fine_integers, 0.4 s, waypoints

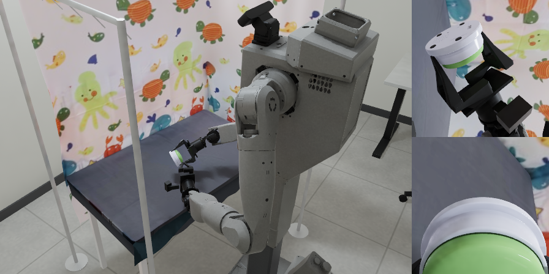R 545 -25 114, 51 76 -39, 66 -6 75, 79. L 418 80 150, 75 -66 0, 0 0 100, 90. Base. Camera -482 1164 1309, 48 -67 -56, -81 -58 0
54531,-2459,11439,-14809,-21476,-17264,7871,41768,7997,15017,14724,6583,6601,8989,0,0,0

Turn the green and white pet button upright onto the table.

55273,-2830,8389,-16562,-23982,-11238,7382,41739,7929,15006,14724,6583,6601,9000,-2,0,7
